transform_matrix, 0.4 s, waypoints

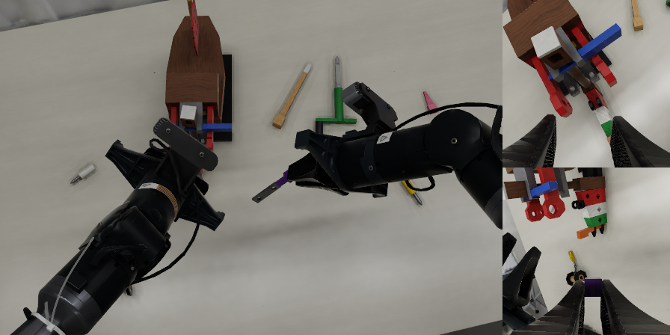R 300 -79 212, 18 68 -71, -26 -67 -70, 11. L 341 81 189, 62 -19 -77, -61 -73 -31, 39. Camera 76 18 904, 33 -4 -94, -13 -99 0
right matrix: 0.949 -0.259 0.180 0.300 -0.310 -0.665 0.679 -0.079 -0.056 -0.700 -0.712 0.212; gripper: 0.011
left matrix: 0.502 -0.607 0.616 0.341 -0.657 -0.731 -0.185 0.081 0.563 -0.312 -0.766 0.189; gripper: 0.039

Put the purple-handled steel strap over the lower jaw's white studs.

right matrix: 0.635 -0.764 0.113 0.333 -0.534 -0.329 0.779 -0.078 -0.557 -0.555 -0.617 0.183; gripper: 0.000
left matrix: 0.506 -0.607 0.613 0.341 -0.660 -0.730 -0.178 0.083 0.555 -0.314 -0.770 0.189; gripper: 0.040
